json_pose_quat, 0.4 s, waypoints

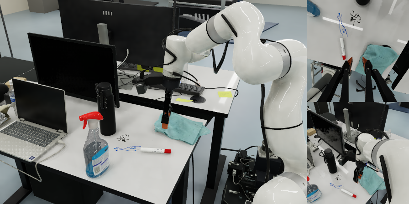R 538 -253 88, 5 9 -99, 35 -93 -7, 43. Camera 62 712 803, 43 -76 -49, -87 -49 0
{"arm": {"position": [0.538, -0.253, 0.088], "rotation": [0.042, -0.983, -0.177, -0.033], "gripper": 0.043}}

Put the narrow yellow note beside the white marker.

{"arm": {"position": [0.543, -0.401, 0.094], "rotation": [0.069, -0.978, -0.143, -0.133], "gripper": 0.045}}
